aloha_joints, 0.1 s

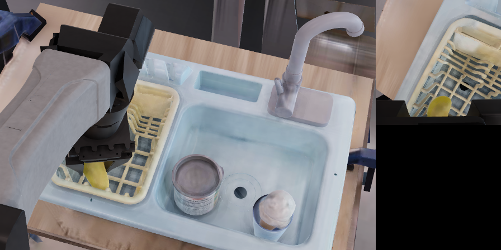R joints 1 103 83 -61 -18 -25, 329 41 77, 15 31 -94, 47 -86 -21, 28. Camera 35 -179 748, 50 15 -85, 29 -96 0
[0.018, 1.790, 1.447, -1.058, -0.312, -0.430, 0.38]

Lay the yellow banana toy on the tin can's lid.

[-0.014, 1.772, 1.635, -1.236, -0.317, -0.466, 0.33]
